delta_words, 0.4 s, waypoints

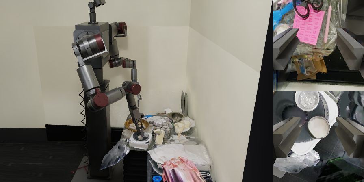R 27 844 1517, 24 96 11, 39 1 -92, 48. L -16 858 1992, 1 98 -21, -100 0 -1, 51. Camera 955, 0 34 94, 100 0 0

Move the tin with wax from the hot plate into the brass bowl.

R left 3 down 28 near 3 tipnear 1 open 2 L open 1
